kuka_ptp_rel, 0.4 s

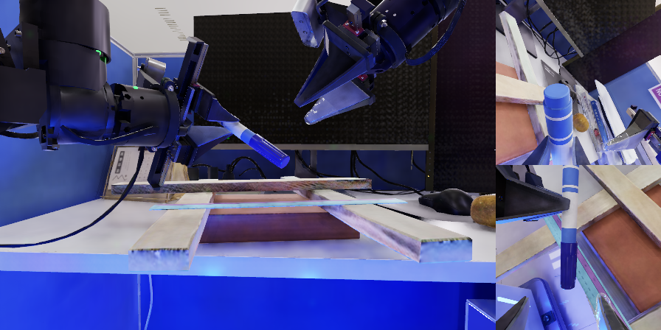R joints 18 84 67 -42 -39 -30, 305 -93 177, 18 72 -67, 88 -43 -22, 48. L joints -38 103 30 75 6 -57, 343 8 158, 71 -70 -1, -36 -38 85, 16. Camera -24 -12 125, 100 -2 -5, -2 -100 0

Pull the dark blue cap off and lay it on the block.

R: GRIP(47.6)
L: PTP_REL {A1 0.12, A2 0.11, A3 -0.01, A4 0.29, A5 0.25, A6 -0.07}
L: GRIP(0.0)
